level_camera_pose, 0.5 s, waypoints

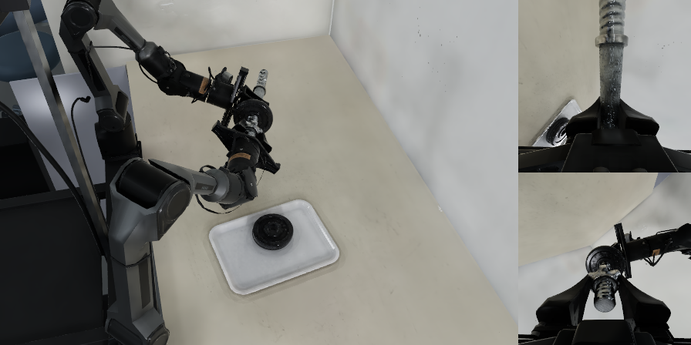R -20 773 853, 11 21 97, -79 -57 21, 46. L 4 803 969, 94 32 -13, 34 -93 16, 22. Camera 994, 0 73 69, 100 0 0
R495693463511521597421443521046 L501701492594532487534407516022

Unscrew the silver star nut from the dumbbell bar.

R495693463510523597484404524084 L501701492594532487534407517000
